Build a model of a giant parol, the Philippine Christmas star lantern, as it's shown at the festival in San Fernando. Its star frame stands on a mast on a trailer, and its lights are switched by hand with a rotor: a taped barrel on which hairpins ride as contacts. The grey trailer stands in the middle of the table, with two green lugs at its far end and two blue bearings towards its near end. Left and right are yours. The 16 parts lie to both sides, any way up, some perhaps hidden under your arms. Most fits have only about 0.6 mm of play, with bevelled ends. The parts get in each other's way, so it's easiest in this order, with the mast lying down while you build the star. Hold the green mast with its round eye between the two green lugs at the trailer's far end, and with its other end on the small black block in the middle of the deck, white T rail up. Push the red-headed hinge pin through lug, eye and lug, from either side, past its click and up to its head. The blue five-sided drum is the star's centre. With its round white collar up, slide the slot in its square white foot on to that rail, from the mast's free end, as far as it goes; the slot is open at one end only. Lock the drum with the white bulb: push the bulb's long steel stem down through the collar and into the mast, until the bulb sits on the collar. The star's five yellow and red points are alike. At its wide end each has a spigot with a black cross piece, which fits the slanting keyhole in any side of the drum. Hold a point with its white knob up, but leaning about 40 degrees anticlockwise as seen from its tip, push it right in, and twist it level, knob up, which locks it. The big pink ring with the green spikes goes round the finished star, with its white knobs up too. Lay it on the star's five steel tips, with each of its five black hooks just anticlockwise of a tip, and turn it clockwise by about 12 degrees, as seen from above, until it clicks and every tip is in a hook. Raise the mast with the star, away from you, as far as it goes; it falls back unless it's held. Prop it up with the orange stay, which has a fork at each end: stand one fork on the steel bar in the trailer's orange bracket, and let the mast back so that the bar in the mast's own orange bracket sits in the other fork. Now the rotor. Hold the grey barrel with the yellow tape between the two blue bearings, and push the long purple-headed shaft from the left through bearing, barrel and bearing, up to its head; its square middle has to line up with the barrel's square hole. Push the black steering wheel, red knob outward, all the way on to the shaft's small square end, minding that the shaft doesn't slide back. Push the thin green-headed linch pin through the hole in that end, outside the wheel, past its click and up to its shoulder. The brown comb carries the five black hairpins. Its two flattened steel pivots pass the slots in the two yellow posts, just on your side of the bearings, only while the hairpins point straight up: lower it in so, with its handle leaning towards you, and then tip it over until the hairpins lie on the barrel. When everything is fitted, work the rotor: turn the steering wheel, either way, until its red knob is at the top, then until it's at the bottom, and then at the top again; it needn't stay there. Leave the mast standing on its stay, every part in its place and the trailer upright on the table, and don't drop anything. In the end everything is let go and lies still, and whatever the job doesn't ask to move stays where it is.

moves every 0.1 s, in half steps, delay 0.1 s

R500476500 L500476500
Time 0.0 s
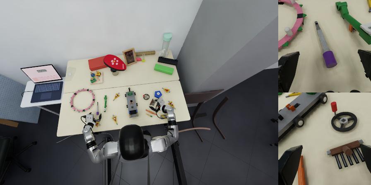C567 R526736321425546547561523576082e560710255 L407737298505549587600505492082e428711220

R500452500 L500452500
R511432493497504496500 L508438503496496499500
R522428489495506489500 L513436506490492499500
R543458477490510483484 L529466508484486500484
R561490467487514478484 L541492509480484501484
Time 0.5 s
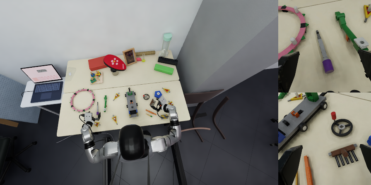C567 R529726320428551548564521574078e564706255 L408727299502552585600505495079e426709221

R560506469486514480491 L542508505479486503492
R560508469488514480473 L540518503480488501483
R567512468488514480474 L538522505480488499484
R564514470488514480486 L536520505482490498491
R566512470489514478490 L531520506484492496500
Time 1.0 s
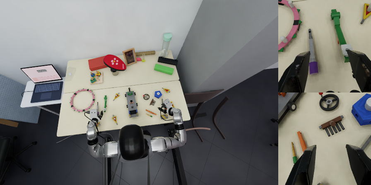C567 R543729312442566547574518565042e569701249 L417727302492562578600506505052e427712230

R570514469487516474491 L530522506485494492500
R566514470489514476495 L525518509489494493500
R562514472489514476500 L523518509487494494500
R560514473491514479500 L521518507487494494500e497494522
R558512475491514479500 L523516507487496492500
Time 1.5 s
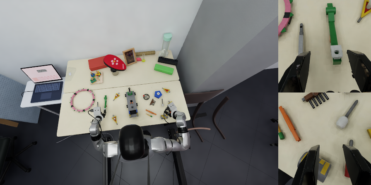C567 R556733304458579544582512556033e572696243 L421730304490568572599503512051e430715238

R544506483494512483500 L521512507491498493500
R538506489494510485500 L515506506495500495500
R534508490494508485500 L510504501
R532510488494508485500 L508502501e487488492
R530512488494508487500 L506500503e483486488
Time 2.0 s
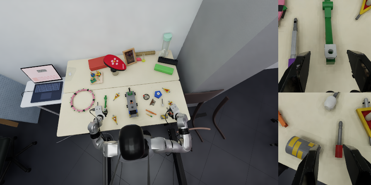C567 R563735300470586542586506550033e573694241 L423732304490572568599501514051e429714240

R526510489495508489500 L508500503
R523508491495506489500 L508502503
R523508491495506489500
R523508491495506489500 Le480480483
R519506492497506492500 Le476476481
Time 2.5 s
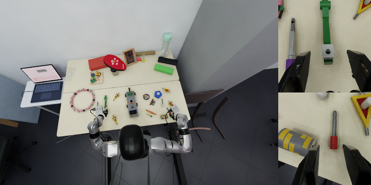C567 R566737299476588540588503548033e573694240 L424732305491572569599501513051e427712239

R515504496497504494500
R510500497
R508500497
R510500497 L496500498
R510500499
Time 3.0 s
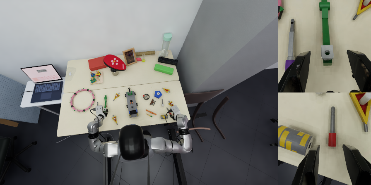C567 R567737298478589539588502547033e573694240 L425732305491572569599500513051e425710237

R508500499
R506500499
hold
hold
hold
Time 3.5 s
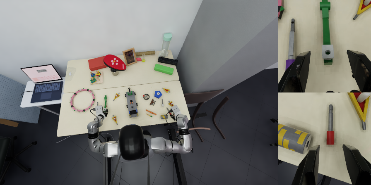C567 R568738298479590539589501546033e573694240 L425732305491572569599500513051e425710237

hold
R500514502502502500500 L499514508
R499528504502504500500 L498524514
R496532503 L494526513
R496528503 L496522514
R494524503500502502500 L498520514
R493524505 L498518514e498496500
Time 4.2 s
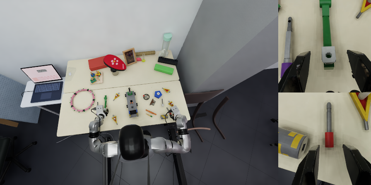C567 R569742299481589541590499544033e572696240 L424737307491573568599500513051e425710237

R494520503 L498510512e498496500
R494516503 L498506514
R494518503 L498506514
R491518505 L498508516
R493516505 L498506514
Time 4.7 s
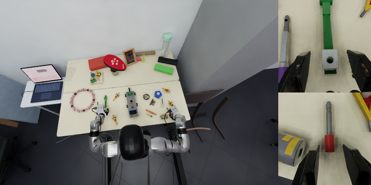C567 R568745300481589541590500543033e571698241 L424740309491573568599500513051e424709238

R494510503 L501500510
R494506499 L501498506
R494504499 L501496506
R494504499 L501496506
R494504499500498502468 L501496504504500501460
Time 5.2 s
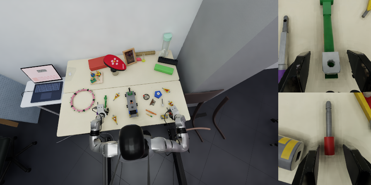C567 R568747300481589541590500543033e571699242 L424741310491573568599500513051e424710238

R494502499500500500468 L501496504504500501460
R496502499498500500482 L501496504502500500464
R496502499498500500488 L500498500500500500483
R498502498498500502488 L500498500500500500482
R501502496500500500488 L500500500500500500482
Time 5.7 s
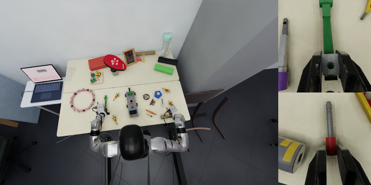C567 R567747301481589541590499543014e570699242 L424740310491572569599500513019e425710238

hold
hold
hold
hold
R500484500 L500484500
R500468500 L500470500
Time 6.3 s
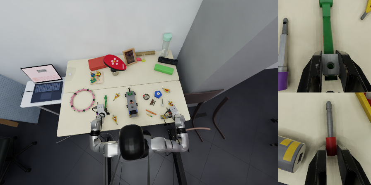C567 R567747300481589541590499543014e571699242 L424740310491572569599501513019e425710239

R489450511506492497490 L520450503504504501490
R477440525513482496490 L536436503508506503490
R462450533515476494490 L558442501509514505490
R455462539517474492490 L573456495505520505490e498494514
R451472538517474492490 L575468493505520505490e493488511
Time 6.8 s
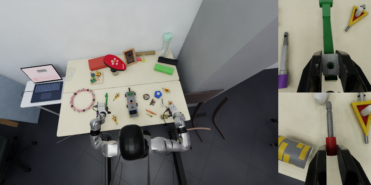C567 R563738303480588543586495551014e572696243 L430729311492568573600503509019e426710243

R451478536517474492490 L583476498504518501490
R449478538517474492490 L588482503506514499490
R451480538517474490490 L586486503506510499490
R449480538519474490490 L586492505506506497490
R449482538519474490490 L586494509508500497490e530518532
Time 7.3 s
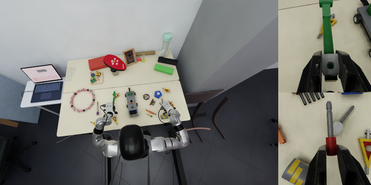C567 R552735310475584548575486564014e571697249 L447723312498564577600504500019e428711247

R449484540519474492490 L583496511508498497490
R449486540519474492490 L581502510510494497490
R449488540519474494490 L581504514512492498490
R451488538519476494490 L575502515512490500490
R449488540519474494490 L572504517512486502490
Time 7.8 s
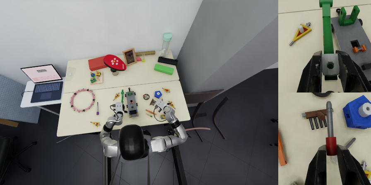C567 R541732318469580552561475575014e569697255 L466722315498557582600499503019e439716254

R446488542521472493490 L574512517512484502490
R455488539519474492490 L564512516512484502490
R448490542521472493490 L552524519509482507490
R441490549523468493490 L550534520505480509490
R433490554525462493490 L536528515503486506490
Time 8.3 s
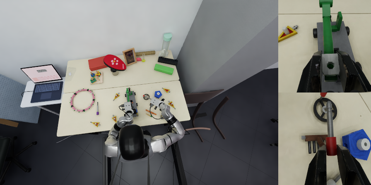C567 R530731326462574555545463581014e565698262 L478726319486551585599499517019e453721257

R435492552525462491490 L519512506503494504490e535506492
R435494552528462489490 L510498501e524508489
R437494553528462489490 L506498499
R437496551528460489490 L506496499
R439496549526462489490 L508496497
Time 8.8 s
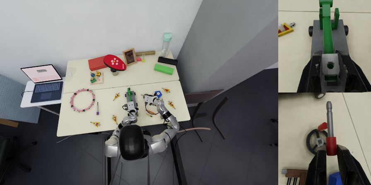C567 R516731337451567555520447582014e558700271 L481728320481550584598501522019e459722256

R460494531517474492490 L508498497
R464492528517476492490 L508498497e520506488
R463490526517476494490 L506500499e522506487
R458488529519474494490
R473488521515482496490 L496500501
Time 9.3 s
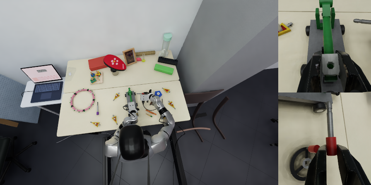C567 R507733343444565552500437578014e551700277 L482728320482550585598501520019e461722254

R476488517512484498490 L500500500
R474484517512486498490
R470482516512486498490
R474482515512488498490
R476482513512488500490
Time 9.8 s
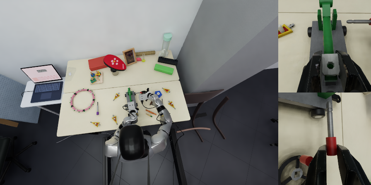C567 R503734346442564550491433574014e547699281 L482728320481550585598501521019e462722254

R476482513512486500490
R474482513512486500490
R478482511510490499490
R485482508506494501490
R487480506506496503490
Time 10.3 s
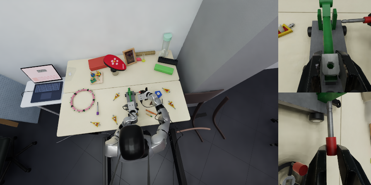C567 R501735348440563549485431571014e544698282 L482728320481550585598501521019e462722254

R487478506506494503490
R485478504506494503490
R487478504506496503490
R490484503
R492488503
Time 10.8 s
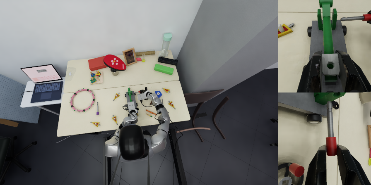C567 R500733348439562549484430569014e543698283 L482728320481550585598501521019e462722254

R498494504
hold
hold
hold
hold
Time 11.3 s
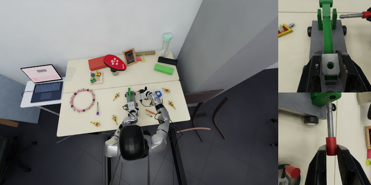C567 R499732348438561550485429569014e543698283 L482728320481550585598501521019e462722254

L502500496498502500490
L503502492
L503502492
L503502494
hold
L504500499
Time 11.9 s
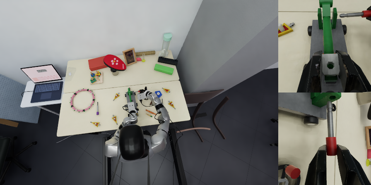C567 R499732349438561550485429569014e543698283 L482728319482550585598501520019e462723254

hold
hold
hold
hold
L500500500498502500490
L500502500496502498490
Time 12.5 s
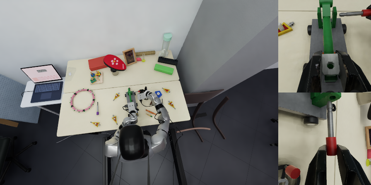C567 R499732349438561550485429569014e543698283 L482728319482551584598501520019e462723254

L500504500
L496506501
L498510502
L496514503
L496520501
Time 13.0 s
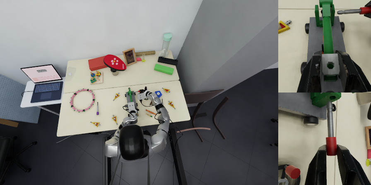C567 R499732349438561550485429569014e543698283 L483729319484552584598500518019e462723254

L496520501
L496520499
L498516500
L498516500e506504487
L496512501e505504489
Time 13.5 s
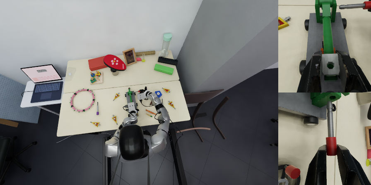C567 R499732349438561550485429569014e543698283 L483732319483552584598500519019e461723252

L496508501
L498504502
hold
hold
R498498502500502502490 L500502498
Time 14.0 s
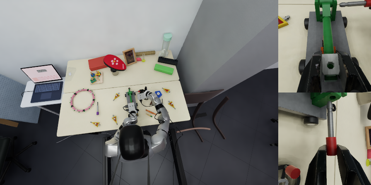C567 R499732349438561550485429569014e543698283 L482733319483552584598501519019e462724251

R496498503499504506490 L500502498
R496498503499504506490
hold
hold
hold
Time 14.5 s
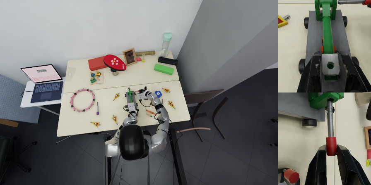C567 R498732349437560550487429569014e543698283 L482734319483552584598501519019e462724251

hold
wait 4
R498500498
R496500498500498498490
R495500495
R492500497
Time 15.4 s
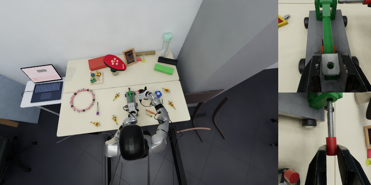C567 R498732349438560551488429569014e543698283 L483734319483552584598501519019e462724251

R488500497
R488502497
R484500496
R482500496
R484500496
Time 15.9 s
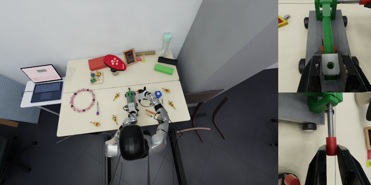C567 R496732348438560551488429569014e542698283 L483734319484552584598501519019e462724251

R482500496
R480500496
R480498496
R475496493
R469494492502494500490
